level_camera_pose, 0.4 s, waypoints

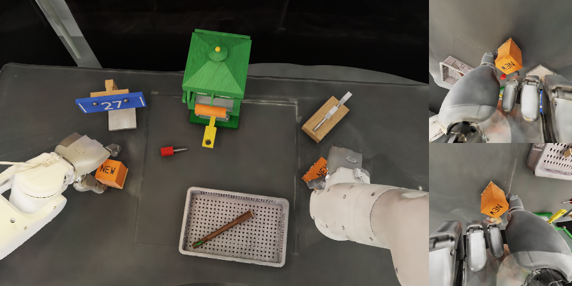R 254 879 206, 0 100 0, -68 0 -74, 69, tips -58 -55 201, -56 -138 201, -25 -77 96, -5 -80 91, 13 -87 82. L -255 879 214, 0 100 0, 21 0 98, 68, tips -54 57 198, -54 137 199, -25 77 98, -4 79 93, 14 85 83. Camera 950, 0 95 30, 100 0 0
R564720301500600500432500426069t500500500i500500500m500500500r500500500l500500500 L436720304500600500521500598068t500500500i500500500m500500500r500500500l500500500

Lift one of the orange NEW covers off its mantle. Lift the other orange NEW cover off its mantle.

R564723301500600501432501426033t506488500i505512500 L436723304500600500520500598033t505511499i505488499
